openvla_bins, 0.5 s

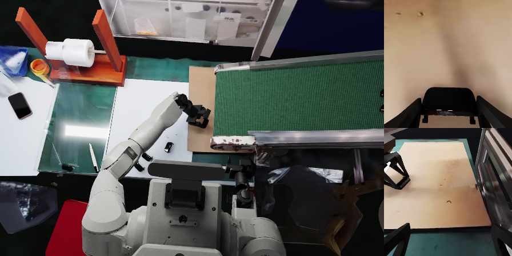R 221 145 1314, 2 -73 68, 100 6 4, 89. L 64 -32 1508, 60 50 62, -38 86 -33, 58. Camera 1423, 2 -35 -94

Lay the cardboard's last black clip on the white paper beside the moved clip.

128 128 128 128 128 128 252 126 123 116 128 128 128 146
